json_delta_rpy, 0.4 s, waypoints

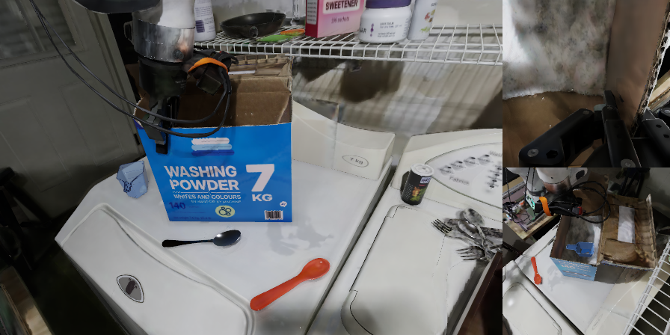R 429 -83 204, -15 23 -96, -83 -56 0, 6. Camera 197 -509 446, 62 55 -57, 62 -78 -8

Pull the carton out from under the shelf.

{"arm": {"position": {"x": -22.8, "y": 3.0, "z": 33.9}, "rotation": {"roll": -0.2, "pitch": 0.4, "yaw": 0.7}, "grip": 0.01}}
